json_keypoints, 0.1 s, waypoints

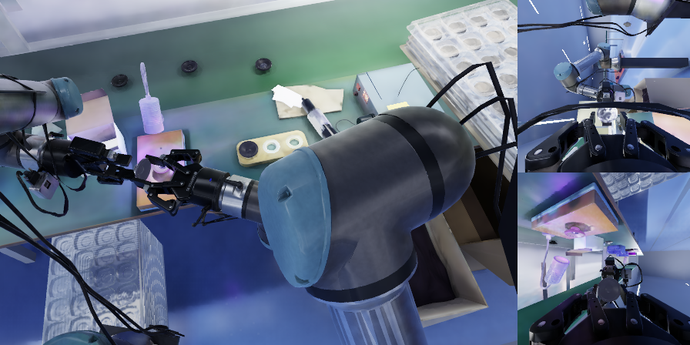R 351 320 172, 17 98 0, -98 17 0, 49. L 353 351 172, -6 -100 -1, 0 1 -100, 55. Camera 40 29 751, 49 10 -86, 13 -99 -4
{"right": {"points": [329.7, 201.8, 172.4, 384.4, 314.0, 172.4, 316.7, 326.0, 172.5]}, "left": {"points": [360.5, 470.4, 172.6, 353.5, 350.9, 134.4, 353.4, 350.4, 209.4]}}

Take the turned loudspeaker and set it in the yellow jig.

{"right": {"points": [334.3, 179.3, 168.5, 369.6, 294.9, 167.0, 340.7, 300.0, 167.0]}, "left": {"points": [363.3, 492.8, 168.3, 356.2, 373.2, 129.6, 356.2, 372.7, 205.3]}}
